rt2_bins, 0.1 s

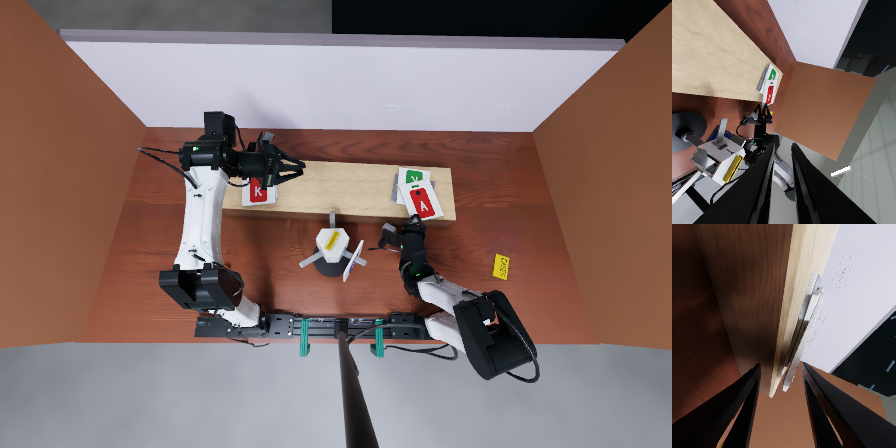R 324 -235 89, 88 -28 -38, 42 13 90, 44. L 373 122 335, 22 -89 -41, 30 -33 89, 16. Camera 23 32 896, 34 -1 -94, 1 -100 1

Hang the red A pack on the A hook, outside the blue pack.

0 127 128 127 128 128 129 141 128 128 128 128 128 128 214
